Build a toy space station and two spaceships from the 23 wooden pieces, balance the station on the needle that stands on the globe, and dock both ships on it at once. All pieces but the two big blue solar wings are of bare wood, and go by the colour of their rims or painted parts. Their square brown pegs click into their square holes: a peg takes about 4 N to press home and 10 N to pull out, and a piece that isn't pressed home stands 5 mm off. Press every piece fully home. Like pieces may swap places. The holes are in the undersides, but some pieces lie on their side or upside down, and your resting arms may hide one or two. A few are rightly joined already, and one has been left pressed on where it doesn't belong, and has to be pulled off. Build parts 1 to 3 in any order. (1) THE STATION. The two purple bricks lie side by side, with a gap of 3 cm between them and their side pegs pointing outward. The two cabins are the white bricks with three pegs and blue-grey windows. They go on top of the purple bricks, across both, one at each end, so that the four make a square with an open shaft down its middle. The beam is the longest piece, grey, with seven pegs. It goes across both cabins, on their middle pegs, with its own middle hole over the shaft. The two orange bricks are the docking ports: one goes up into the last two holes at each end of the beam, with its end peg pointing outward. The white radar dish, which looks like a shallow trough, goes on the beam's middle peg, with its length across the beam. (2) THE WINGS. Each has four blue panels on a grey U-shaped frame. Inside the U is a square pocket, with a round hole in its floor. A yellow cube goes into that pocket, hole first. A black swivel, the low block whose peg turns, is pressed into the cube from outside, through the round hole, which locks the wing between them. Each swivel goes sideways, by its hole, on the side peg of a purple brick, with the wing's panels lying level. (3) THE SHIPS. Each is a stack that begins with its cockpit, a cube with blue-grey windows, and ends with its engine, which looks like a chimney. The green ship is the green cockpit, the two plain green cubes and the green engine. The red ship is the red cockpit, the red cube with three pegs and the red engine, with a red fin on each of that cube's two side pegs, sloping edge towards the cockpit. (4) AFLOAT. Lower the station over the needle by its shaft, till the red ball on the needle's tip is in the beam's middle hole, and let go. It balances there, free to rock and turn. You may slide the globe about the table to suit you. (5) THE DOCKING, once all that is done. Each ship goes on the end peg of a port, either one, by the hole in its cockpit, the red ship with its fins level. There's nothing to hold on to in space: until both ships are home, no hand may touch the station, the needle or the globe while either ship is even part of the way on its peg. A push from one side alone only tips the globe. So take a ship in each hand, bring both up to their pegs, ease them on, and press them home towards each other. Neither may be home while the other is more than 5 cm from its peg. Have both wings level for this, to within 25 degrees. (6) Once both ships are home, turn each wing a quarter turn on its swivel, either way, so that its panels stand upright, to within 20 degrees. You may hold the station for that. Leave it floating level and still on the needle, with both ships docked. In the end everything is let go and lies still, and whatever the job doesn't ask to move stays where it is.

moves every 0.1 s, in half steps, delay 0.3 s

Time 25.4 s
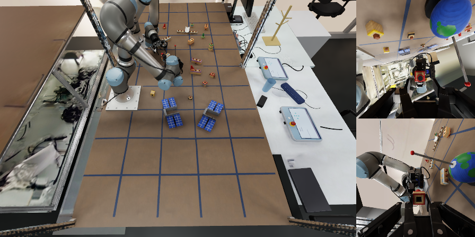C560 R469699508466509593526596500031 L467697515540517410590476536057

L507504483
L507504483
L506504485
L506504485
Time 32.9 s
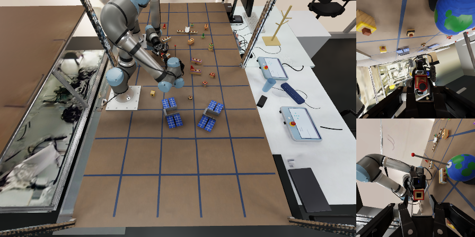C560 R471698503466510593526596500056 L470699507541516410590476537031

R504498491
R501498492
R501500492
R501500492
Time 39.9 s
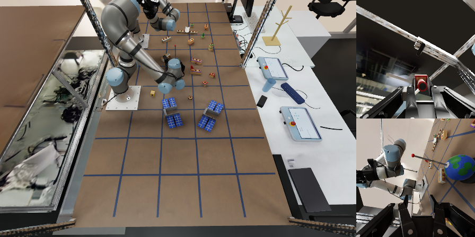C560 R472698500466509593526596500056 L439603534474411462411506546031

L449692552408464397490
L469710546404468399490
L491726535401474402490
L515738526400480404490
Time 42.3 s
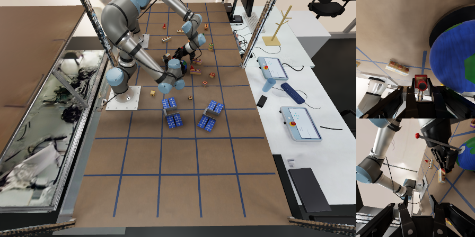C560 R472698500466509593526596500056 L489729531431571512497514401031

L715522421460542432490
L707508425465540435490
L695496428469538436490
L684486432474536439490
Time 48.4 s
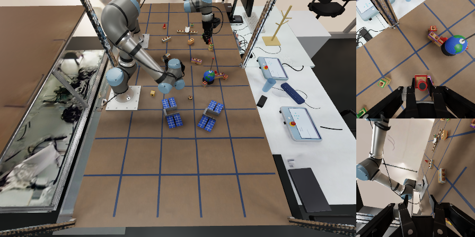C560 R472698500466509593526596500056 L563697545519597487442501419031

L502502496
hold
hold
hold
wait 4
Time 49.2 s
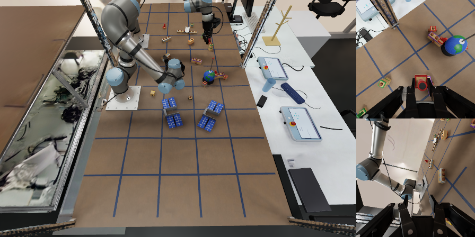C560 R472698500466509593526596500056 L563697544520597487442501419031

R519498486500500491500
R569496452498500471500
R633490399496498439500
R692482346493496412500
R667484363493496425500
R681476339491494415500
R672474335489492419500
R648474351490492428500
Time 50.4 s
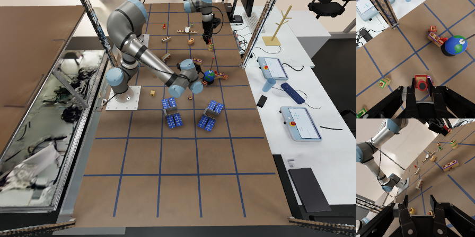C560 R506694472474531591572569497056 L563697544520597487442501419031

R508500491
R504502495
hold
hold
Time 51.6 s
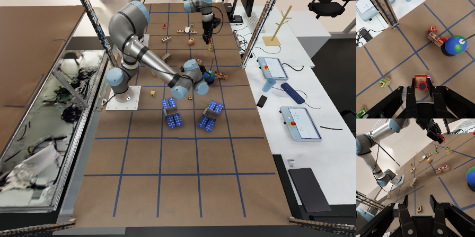C560 R513693464476536590580560497056 L563697544520597487442501419031

R749572558490494413500
R698552551494494430500
R690540561495492430500
R665528563497492437500
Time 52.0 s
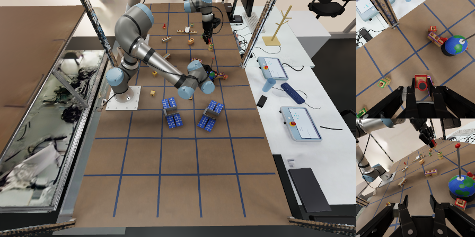C560 R531700467484544588591542496056 L563697544520597487442501419031

R635520556499492447500
R595512543499494462500
R558506527500496476500
R530502515501498487500
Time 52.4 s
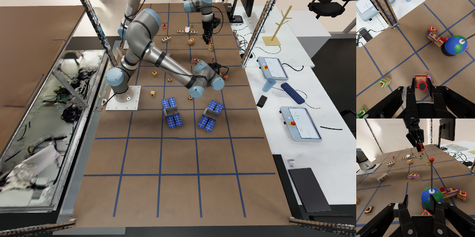C560 R555706474495549587599513498056 L563697544520597487442501419031

R516500509501498494500
R507498505
R503498503
hold
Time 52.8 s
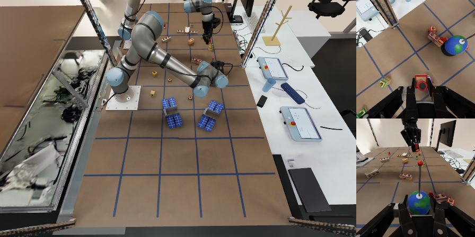C560 R563708478500550587600501500056 L563697544520597487442501419031

hold
hold
hold
hold
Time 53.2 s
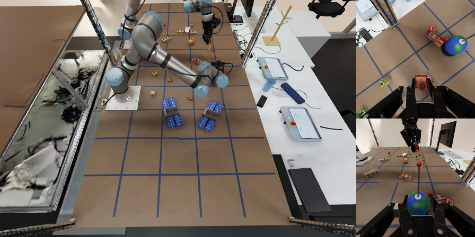C560 R564707478500550587600500500056 L563697544520597487442501419031

R499506506500500500474
R500510515500500500474
R500514520500500500474
R500516524
R500516524500500500483
R499516522
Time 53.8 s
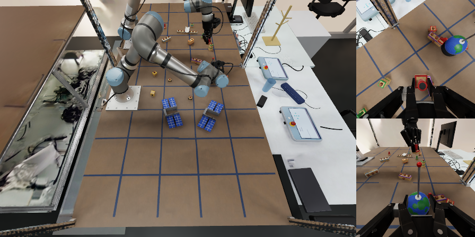C560 R564708479500550587600500500052 L563697544520597487442501419031

R499514522
R500514520
R499512517
R499512517
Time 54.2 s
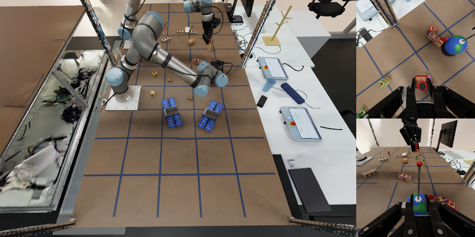C560 R564709482500550587600500500030 L563697544520597487442501419031

R499510513
R499510513
R500510511
R500508511
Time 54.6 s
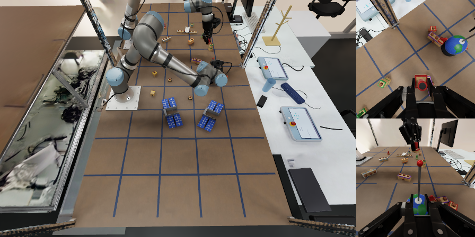C560 R564711484500550587600500500030 L563697544520597487442501419031

R500508511
R500508509
R500508509
R499506508
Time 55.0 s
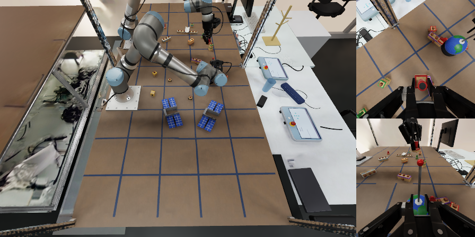C560 R564712485500550587600500500030 L563697544520597487442501419031

R499506508
R499506508
R499506506
R499506506
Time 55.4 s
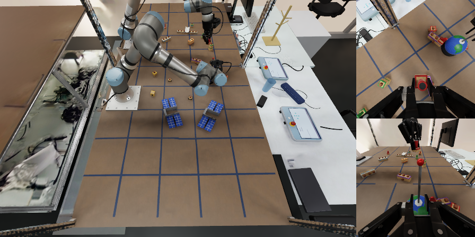C560 R564712486500550587600500500030 L563697544520597487442501419031

R499506506
R499506506
R500506509
R499506506
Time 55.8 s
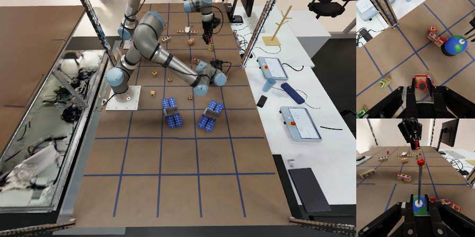C560 R564713487500550587600500500030 L563697544520597487442501419031

R500504504500502500470
R501504503500502500470
R499502502500502500470
hold
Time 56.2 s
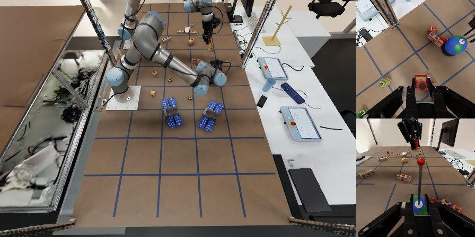C560 R564713488500550587600500500030 L563697544520597487442501419031

R499500502500500500478
R500500500500500500493
R500500500500500500494
R500500500500498500494
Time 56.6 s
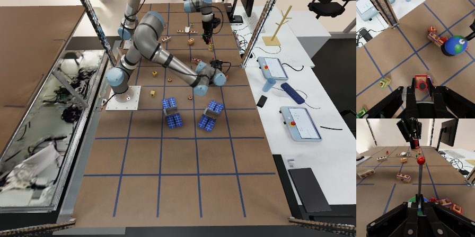C560 R564714488500550587600500500007 L563697544520597487442501419031

hold
hold
hold
hold
hold
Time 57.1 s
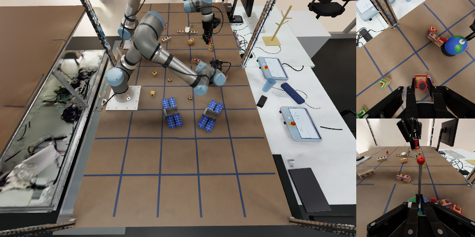C560 R564714488500550587600500500006 L563697544520597487442501419031

hold
hold
hold
R497498503
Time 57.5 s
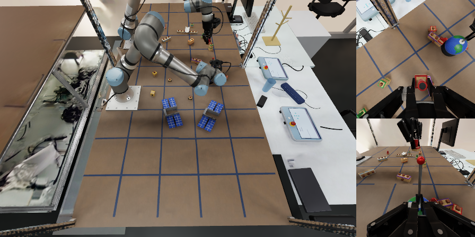C560 R564714488500550587600500500006 L563697544520597487442501419031

R493496506
R485496515
R477494523
R471494531
R471494531
R469494530
R467494531
R465494531
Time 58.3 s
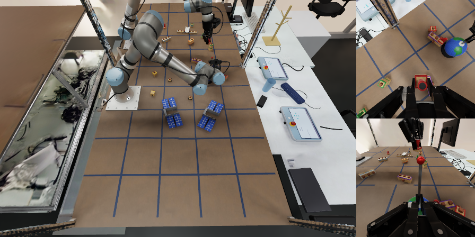C560 R562714490500550587600500500006 L563697544520597487442501419031

R465494531
R463494530
R460494526
R458494525
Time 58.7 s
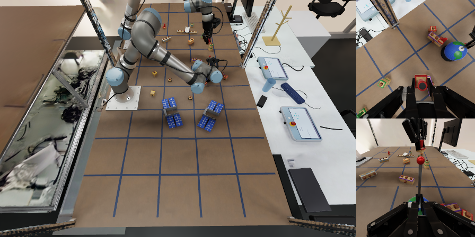C560 R558714494499550587600500500006 L563697544520597487442501419031

R457494525
R457494525
R465494520
R465496520
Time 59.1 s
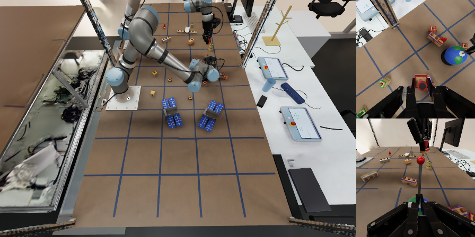C560 R553714497499550587600500500006 L563697544520597487442501419031

R465496520
R462496523
R459494524
R457494525
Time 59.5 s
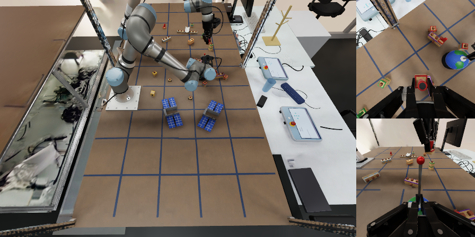C560 R549713500499550587600500500006 L563697544520597487442501419031

R465494520
R463496519
R463496519
R461496520
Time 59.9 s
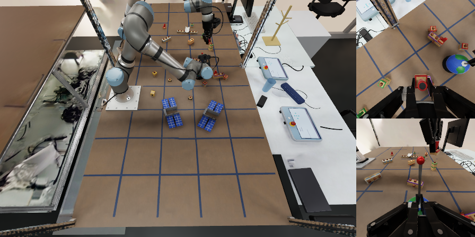C560 R544713502499550587600500500006 L563697544520597487442501419031

R459496524
R457494523
R465494520
R465494520
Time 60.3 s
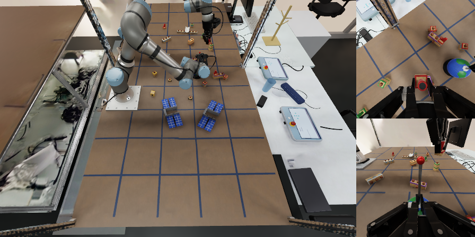C560 R540713505499550587600500500006 L563697544520597487442501419031

R463496519
R460496522
R457496523
R457496525
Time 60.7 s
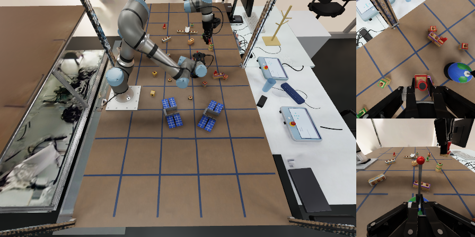C560 R535713507499550587600500500006 L563697544520597487442501419031

R465496520
R465496520
R465496520
R462496523
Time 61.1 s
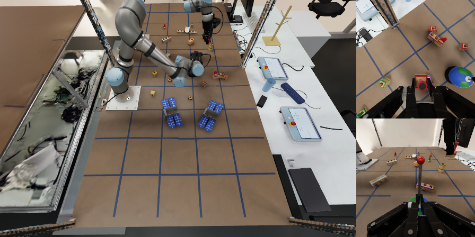C560 R530713510499550587600500500006 L563697544520597487442501419031

R459496524
R457496523
R465496520
R463496519
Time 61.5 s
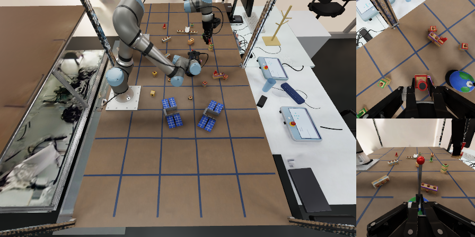C560 R526713512499550587600500500006 L563697544520597487442501419031

R463496519
R460496522
R457496523
R457496525
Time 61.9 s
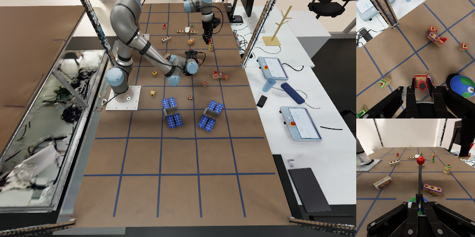C560 R522713514499550587600500500006 L563697544520597487442501419031

R465496520
R465496520
R463496519
R461496520
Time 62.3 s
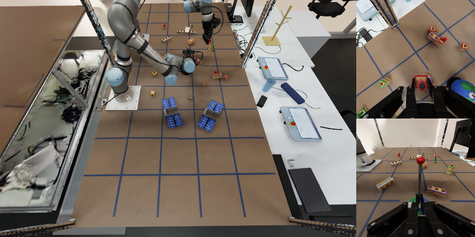C560 R517713517499550587600500500006 L563697544520597487442501419031

R457496523
R457496523
R465496520
R465496520
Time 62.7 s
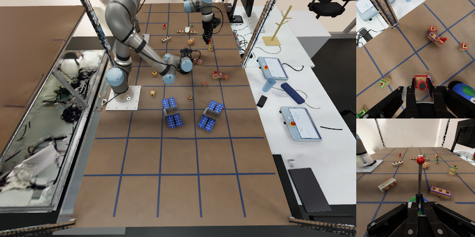C560 R512713519499550587600500500006 L563697544520597487442501419031

R465496520
R463496521
R463496521
R463496519
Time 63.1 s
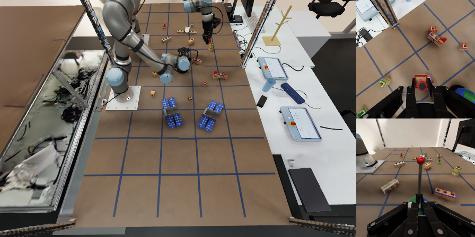C560 R508713522499550587600500500006 L563697544520597487442501419031

R466496518
R472496514
R475496513
R477496514
